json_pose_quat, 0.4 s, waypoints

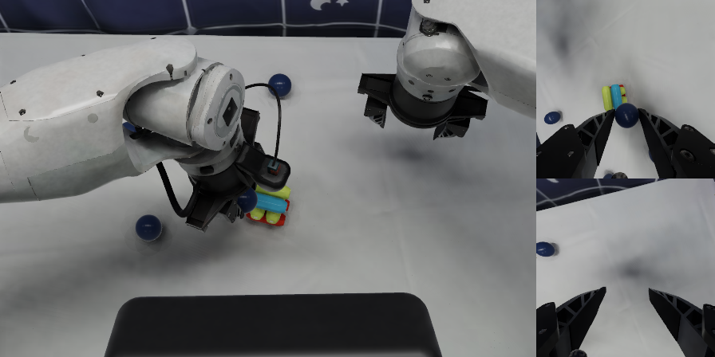R 475 -178 101, 17 -4 -99, -25 -97 0, 64. L 380 33 97, 7 -20 -98, -91 40 -14, 34. Camera -1 4 867, 47 0 -88, 1 -100 1
{"right": {"position": [0.475, -0.178, 0.101], "rotation": [0.011, 0.988, -0.125, 0.085], "gripper": 0.064}, "left": {"position": [0.380, 0.033, 0.097], "rotation": [0.028, 0.539, -0.835, 0.104], "gripper": 0.034}}

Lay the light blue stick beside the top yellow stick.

{"right": {"rotation": [0.011, 0.988, -0.126, 0.085]}, "left": {"position": [0.407, 0.000, 0.139], "rotation": [-0.002, 0.501, -0.866, 0.001], "gripper": 0.000}}
